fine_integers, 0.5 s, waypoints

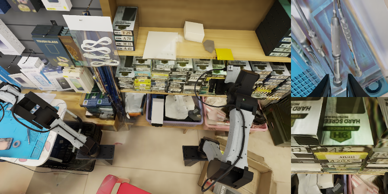R 276 -350 256, 82 -3 -57, -2 -100 1, 98. L 211 674 69, 15 12 -98, 82 -57 5, 21. Camera -187 3 874, 52 2 -86, 1 -100 -1
27601,-35034,25561,27612,-206,14532,9820,21073,67390,6862,-27310,-14467,-2895,2062

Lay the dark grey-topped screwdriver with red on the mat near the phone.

27601,-35031,25566,27611,-201,14533,9820,21595,68658,5541,-26656,-14377,-3053,2082
